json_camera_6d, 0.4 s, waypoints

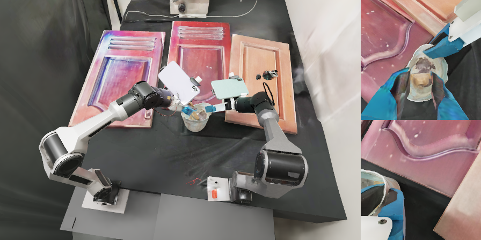R 131 -46 928, -41 -2 91, 90 -17 40, 7. L 50 -58 848, 51 4 86, 60 70 -39, 24. Camera 883, -1 -48 -88
{"right": {"position": [0.131, -0.046, 0.928], "rotation": [-0.149, -0.985, -0.088, 0.898, -0.172, 0.405], "gripper": 0.007}, "left": {"position": [0.050, -0.058, 0.848], "rotation": [0.616, -0.713, -0.334, 0.597, 0.700, -0.391], "gripper": 0.024}}

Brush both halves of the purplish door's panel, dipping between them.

{"right": {"position": [0.130, -0.047, 0.928], "rotation": [-0.148, -0.985, -0.088, 0.898, -0.171, 0.406], "gripper": 0.005}, "left": {"position": [0.052, -0.052, 0.860], "rotation": [0.623, -0.710, -0.330, 0.592, 0.703, -0.395], "gripper": 0.000}}
